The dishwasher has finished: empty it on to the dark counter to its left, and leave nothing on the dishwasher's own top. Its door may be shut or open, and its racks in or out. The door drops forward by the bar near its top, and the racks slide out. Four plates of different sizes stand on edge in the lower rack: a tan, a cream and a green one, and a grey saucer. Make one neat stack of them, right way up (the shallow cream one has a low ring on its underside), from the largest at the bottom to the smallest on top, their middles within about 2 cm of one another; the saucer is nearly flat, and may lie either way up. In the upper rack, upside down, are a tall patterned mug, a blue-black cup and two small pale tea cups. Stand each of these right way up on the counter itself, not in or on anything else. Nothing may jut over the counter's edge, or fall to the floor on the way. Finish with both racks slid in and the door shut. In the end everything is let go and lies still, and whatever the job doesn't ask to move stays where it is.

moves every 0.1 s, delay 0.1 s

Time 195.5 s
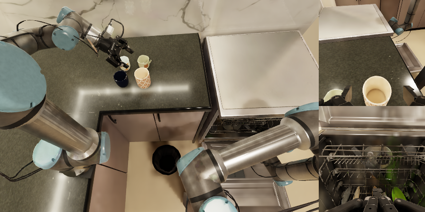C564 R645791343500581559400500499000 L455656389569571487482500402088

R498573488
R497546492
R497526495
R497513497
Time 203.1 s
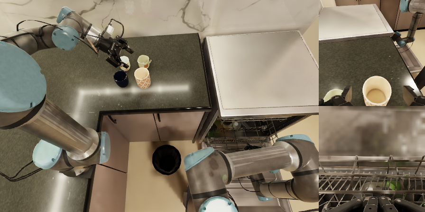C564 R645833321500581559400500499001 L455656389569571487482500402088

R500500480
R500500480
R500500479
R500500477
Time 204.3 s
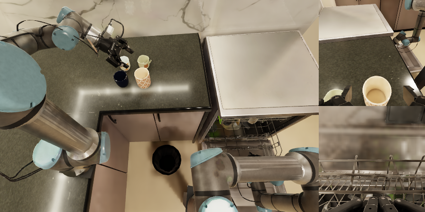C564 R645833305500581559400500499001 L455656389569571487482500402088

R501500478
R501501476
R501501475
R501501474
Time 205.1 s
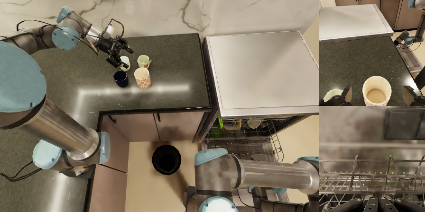C564 R645833294500581559400500499001 L455656389569571487482500402088

R500500479
R501501477
R501501475
R501501474
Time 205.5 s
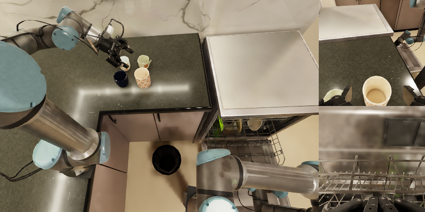C564 R645833290500580559400500499001 L455656389569571487482500402088

R501501474
R501500473
R501500473
R501500473
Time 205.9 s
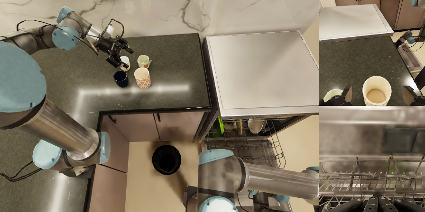C564 R645833283500580559400500499001 L455656389569571487482500402088

R501500473
R501500474
R501501474
R501501474
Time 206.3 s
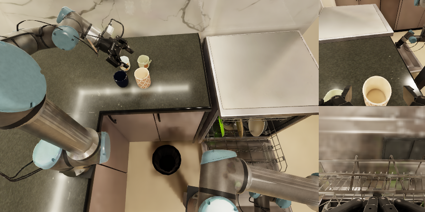C564 R645833278500580559400500499001 L455656389569571487482500402088

R501501473
R500500473
R500500473
R500500473
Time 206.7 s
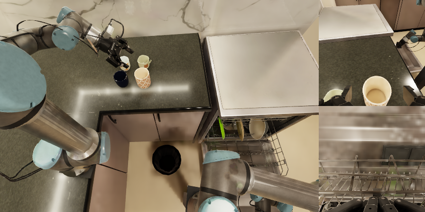C564 R645833272500580559400500499001 L455656389569571487482500402088

R500500473
R501500473
R501501473
R501501474
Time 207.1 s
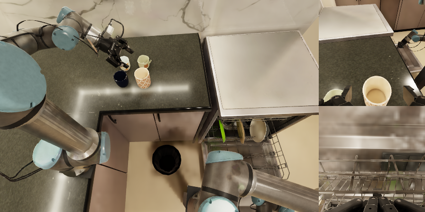C564 R645833265500580559400500499001 L455656389569571487482500402088

R501501474
R501500473
R500500473
R500500479
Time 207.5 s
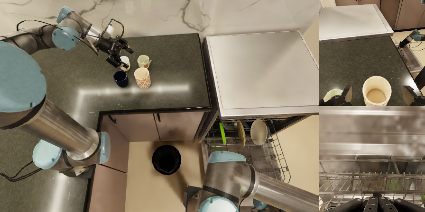C564 R645833260500580559400500499001 L455656389569571487482500402088

R500500479
R500500479
R500500477
R501500476
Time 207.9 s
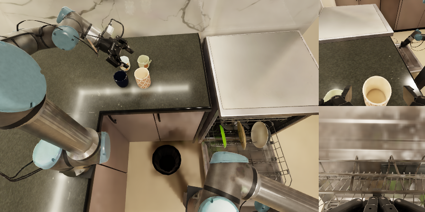C564 R645833255500580559400500499001 L455656389569571487482500402088

R501500475
R501500474
R501501473
R501501473
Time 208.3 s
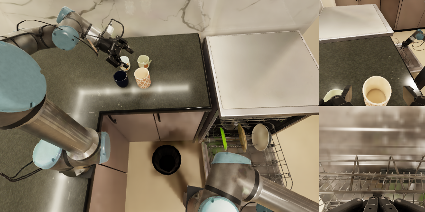C564 R645833250500580559400500499001 L455656389569571487482500402088

R501501479
R501501479
R501500479
R501500477
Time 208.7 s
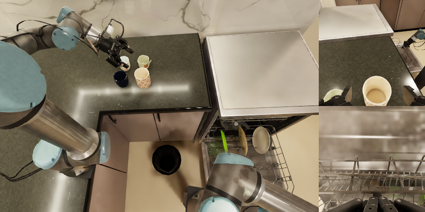C564 R645833244500580559400500499001 L455656389569571487482500402088

R501500475
R501500474
R501500473
R501500473
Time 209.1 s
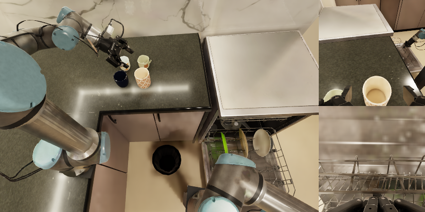C564 R645833239500580559400500499001 L455656389569571487482500402088

R501500473
R501500479
R501500485
R501500490
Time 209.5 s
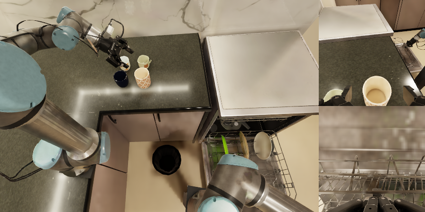C564 R645833234500580559400500499001 L455656389569571487482500402088

R501500498
R500499504
R500496505
R500494505
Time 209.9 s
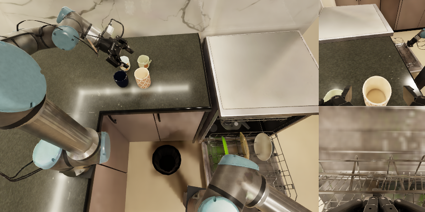C564 R645833232500581559400500499001 L455656389569571487482500402088

R500489502
R500485498
R500482495
R500480493
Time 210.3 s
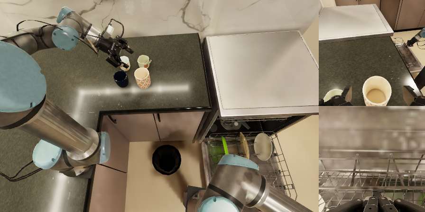C564 R645831232500581559400500499001 L455656389569571487482500402088

R499479492
R499478492
R499483494
R499489497
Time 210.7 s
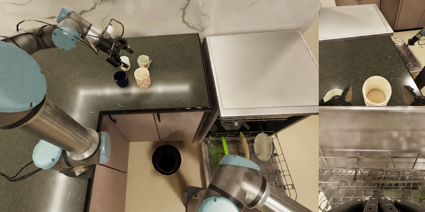C564 R645825229500581559400500499001 L455656389569571487482500402088

R499494499
R499497501
R499498502
R500499502
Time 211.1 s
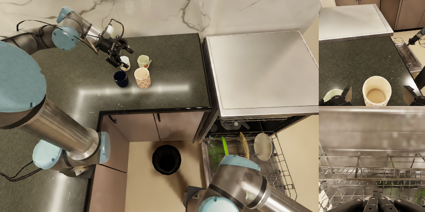C564 R645824228500581559400500499001 L455656389569571487482500402088

R500499503
R500500502
R500500502
hold
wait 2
